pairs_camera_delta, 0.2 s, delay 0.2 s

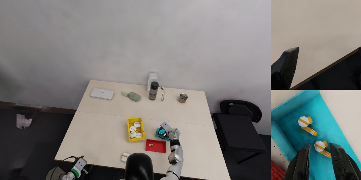R 229 347 1110, -26 32 91, 79 -48 39, 27. L -312 470 929, 39 -19 90, 80 56 -22, 82. Camera 1073, 3 -66 -75

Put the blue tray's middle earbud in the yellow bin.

R: position x=+3 y=+1 z=+7 rotation rx=+0.2 ry=+1.2 rz=-1.6 grip=-2 | L: position x=+0 y=+0 z=+0
